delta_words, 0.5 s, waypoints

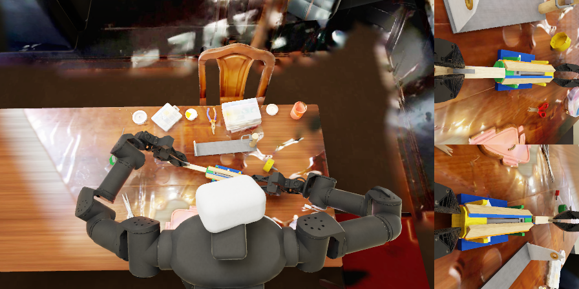R 147 1260 249, -79 57 21, 25 1 97, 19. L -156 1223 335, 67 70 -24, -25 -9 -96, 7. Camera 1325, 0 94 33, 100 0 0

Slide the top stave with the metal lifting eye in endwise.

R up 1 away 2 tipaway 0 open 1 L right 13 near 4 tipaway 0 close 7
